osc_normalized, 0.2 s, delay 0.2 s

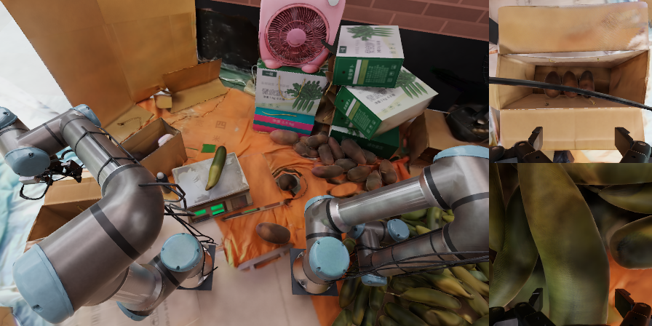R 122 -457 36, 0 14 -99, -71 70 9, 87. L 209 652 421, -1 0 -100, -18 98 0, 88. Camera -195 43 1211, 54 0 -84, 4 -100 2

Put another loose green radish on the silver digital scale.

[0.005, 0.002, -0.012, 0.000, 0.000, 0.000, -1.00, 0.000, 0.000, 0.000, 0.000, 0.000, 0.000, -1.00]
